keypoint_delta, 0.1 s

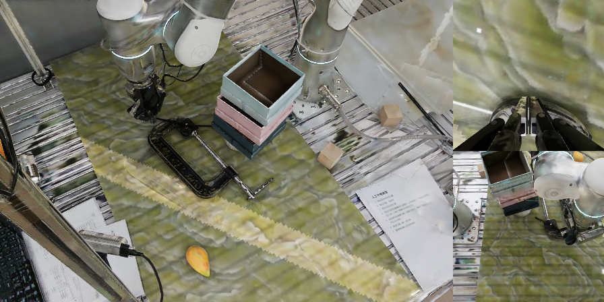R -218 965 662, 0 100 -1, 67 1 74, 0. Camera 1007, 1 87 50, 100 -1 0

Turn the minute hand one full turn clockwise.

R514504544505500503499499496
